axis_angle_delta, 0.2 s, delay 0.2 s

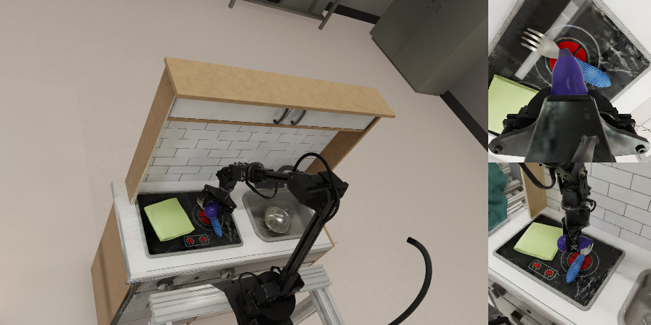R 274 32 125, -3 -1 -100, -75 -66 3, 38. Camera -204 498 916, 53 -52 -67, -32 -85 41

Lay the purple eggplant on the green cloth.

position: 0.2 5.2 0.3; rotation: -0.02 -0.74 0.67 1.4; gripper: 0.0
